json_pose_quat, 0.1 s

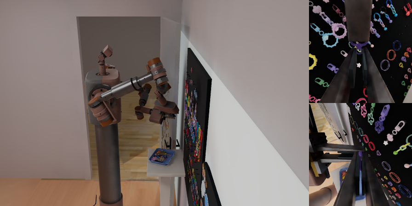R 450 -49 1472, 44 55 -71, 79 -61 1, 2. L 461 -26 1447, 79 -62 0, -44 -56 -70, 8. Camera 102 -1767 2194, 12 93 -34, 99 -13 0
{"right": {"position": [0.450, -0.049, 1.472], "rotation": [0.164, -0.830, -0.408, -0.343], "gripper": 0.002}, "left": {"position": [0.461, -0.026, 1.447], "rotation": [0.041, -0.531, 0.468, -0.706], "gripper": 0.008}}

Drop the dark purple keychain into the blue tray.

{"right": {"position": [0.449, -0.048, 1.472], "rotation": [0.166, -0.829, -0.409, -0.343], "gripper": 0.000}, "left": {"position": [0.461, -0.025, 1.447], "rotation": [0.040, -0.531, 0.468, -0.706], "gripper": 0.000}}
